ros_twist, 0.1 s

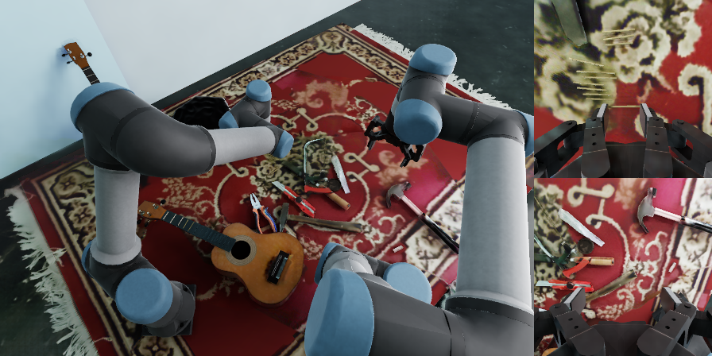R 324 -310 317, -4 -1 -100, -65 -76 3, 85. L 566 37 58, 3 2 -100, -53 85 0, 35. Camera -144 8 968, 53 0 -85, -2 -100 -2

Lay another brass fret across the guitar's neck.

right_twist: {linear: {x: 0.000, y: 0.000, z: 0.000}, angular: {x: 0.00, y: 0.00, z: 0.00}}
right_gripper: {position: 0.085}
left_twist: {linear: {x: -0.240, y: 0.152, z: 0.073}, angular: {x: 0.08, y: -0.06, z: 0.42}}
left_gripper: {position: 0.000}
